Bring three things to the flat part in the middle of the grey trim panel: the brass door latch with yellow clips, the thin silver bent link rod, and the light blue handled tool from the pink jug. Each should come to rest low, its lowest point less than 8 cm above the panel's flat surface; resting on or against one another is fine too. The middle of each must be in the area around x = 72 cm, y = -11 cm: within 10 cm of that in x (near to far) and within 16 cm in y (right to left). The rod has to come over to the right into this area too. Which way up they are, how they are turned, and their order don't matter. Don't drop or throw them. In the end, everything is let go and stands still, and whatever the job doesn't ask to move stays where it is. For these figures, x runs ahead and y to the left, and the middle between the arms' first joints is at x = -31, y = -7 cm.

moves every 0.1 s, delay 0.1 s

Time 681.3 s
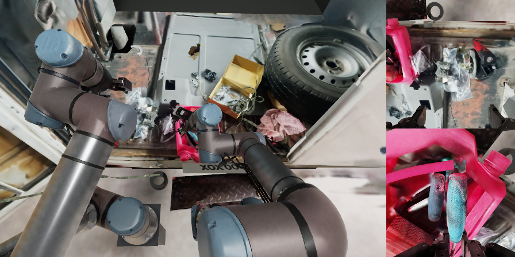C558 R498706376474588539416500445018 L435640369498589545400499498087

R500491501
R500495501
R500497501
R500497501
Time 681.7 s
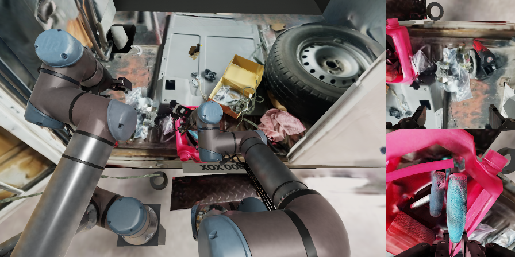C558 R498704376474588539416500445018 L435640369498589545400499498087

R500498501
hold
hold
hold
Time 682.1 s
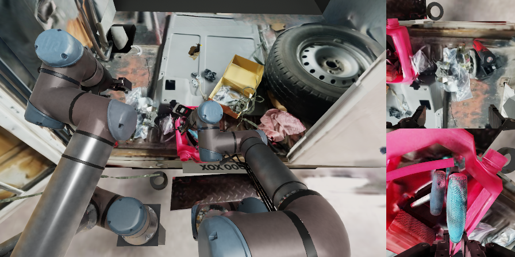C558 R498704376474588540416500445018 L435640369498589545400499498087

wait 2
R500499502
R501497509
R501492521500502500490
R501487535
R502482551499504500490
R503478566499505500490
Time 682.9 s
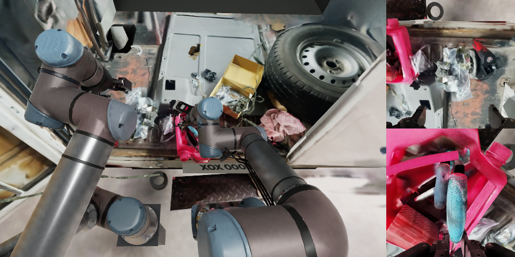C558 R498701382475588540416500446018 L435640369498589545400499498087

R504475581499506500490
R505474595499507500490
R507474607500508500490
R509475618500509499490
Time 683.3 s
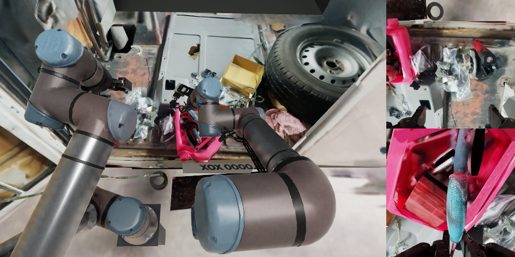C558 R499695402476588541413500450018 L435640369498589545400499498087

R511478626500510499490
R509485599499508499490
R511489603499508500490
R514494609499509500490
